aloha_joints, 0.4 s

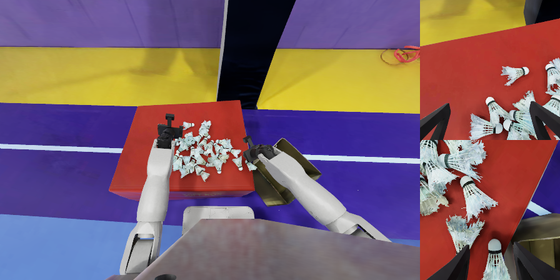R joints -1 -34 34 96 -33 -54 -4, 475 -171 116, 35 20 -92, 49 -87 -1, 47. L joints -5 9 -1 -95 -1 37 1, 608 286 214, 80 7 -60, -3 -99 -16, 89. Torso joints -395. Base. Camera 161 59 937, 45 0 -90, 0 -100 0
[-0.080, 0.156, -0.011, -1.653, -0.012, 0.652, 0.012, 0.99, -0.022, -0.600, 0.588, 1.674, -0.581, -0.947, -0.070, 0.53, -0.395, 0.000, 0.000, 0.000]

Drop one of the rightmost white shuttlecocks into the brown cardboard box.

[-0.080, 0.156, -0.011, -1.653, -0.012, 0.651, 0.012, 1.00, -0.216, -0.793, 0.932, 1.675, -0.987, -0.943, -0.281, 0.53, -0.395, 0.000, 0.000, 0.000]
